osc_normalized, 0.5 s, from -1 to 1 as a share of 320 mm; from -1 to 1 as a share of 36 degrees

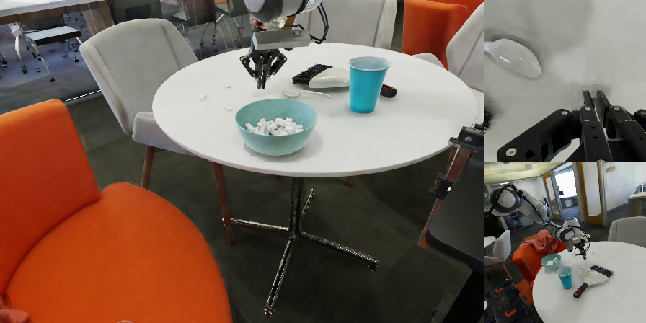R 735 -50 34, 17 -2 -98, 52 85 7, 10. Camera 175 601 372, 58 -57 -58, -73 -68 -7

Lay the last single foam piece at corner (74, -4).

[0.000, -0.001, 0.004, -0.002, -0.001, 0.008, 0.53]
